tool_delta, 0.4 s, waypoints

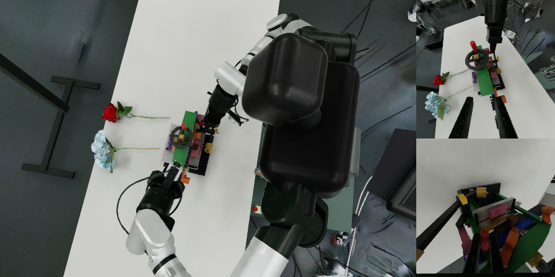R 1 1059 303, -37 84 -41, -20 -50 -84, 14. L -119 915 87, 20 70 69, 89 17 -43, 36. Camera 1250, 0 97 22, 100 0 0

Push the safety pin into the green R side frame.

R500500500500500500513 L500500500500500500501
